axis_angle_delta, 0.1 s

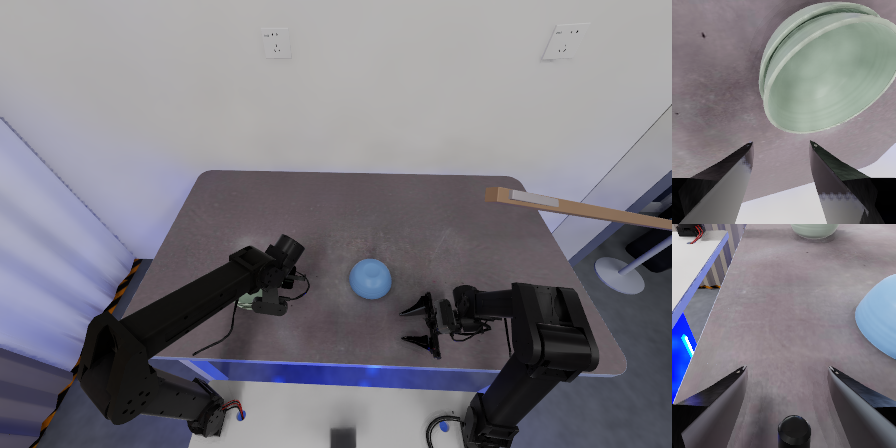R 235 -165 29, 2 90 -43, 100 -3 -1, 62. L 325 205 128, 49 24 -83, -3 96 26, 43. Camera -63 8 800, 65 3 -76, 5 -100 0

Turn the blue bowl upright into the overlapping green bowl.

right position: 0.0 0.0 0.0; gripper: 6.1
left position: 0.1 0.0 0.2; rotation: -0.96 0.21 0.21 0.2; gripper: 4.4
